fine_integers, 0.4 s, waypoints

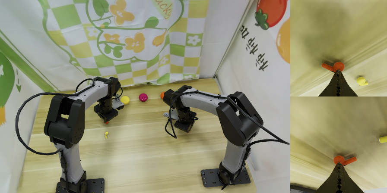R 220 -189 27, -21 -27 -94, 79 -61 0, 0. L 300 210 28, -18 17 -97, -71 -71 0, 0. Camera -86 36 855, 53 -3 -85, -8 -100 -1
22042,-18898,2709,26539,12965,-4624,0,29961,21013,2837,-27955,11601,3530,0

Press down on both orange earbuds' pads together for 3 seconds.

21891,-19055,2384,26496,12973,-4933,0,29837,21014,2474,-27958,11608,3717,51
